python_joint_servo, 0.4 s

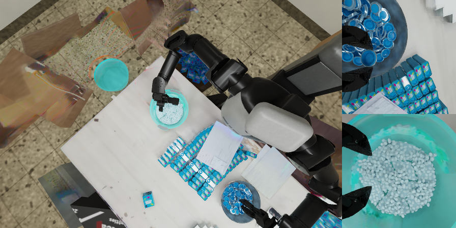R joints 30 -69 -3 -106 35 -19 63, 252 -431 96, 0 3 -100, 82 57 2, 71. L joints 13 61 16 -98 23 63 -64, 343 463 179, 20 -46 -87, -43 -84 34, 40. Camera 361 -219 1190, -10 -10 -99, -72 69 0
right.servo_j([0.528, -1.198, -0.051, -1.852, 0.617, -0.327, 1.101])
right.gripper.move(0.071)
left.servo_j([0.226, 1.073, 0.271, -1.716, 0.409, 1.104, -1.112])
left.gripper.move(0.040)

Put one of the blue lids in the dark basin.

right.servo_j([0.430, -1.164, 0.045, -1.780, 0.686, -0.342, 1.092])
right.gripper.move(0.072)
left.servo_j([0.112, 1.039, 0.082, -1.478, 0.284, 0.928, -1.003])
left.gripper.move(0.030)
